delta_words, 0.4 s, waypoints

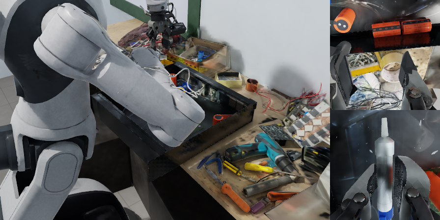R -93 691 996, -7 92 39, 80 -18 58, 17. L -25 534 1167, 6 99 -12, -83 -2 -55, 47. Camera 764, -1 58 81, 100 1 0

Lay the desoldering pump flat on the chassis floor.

R left 14 down 24 away 10 tipnear 3 ccw 1 tipleft 6 close 17 L right 0 open 1
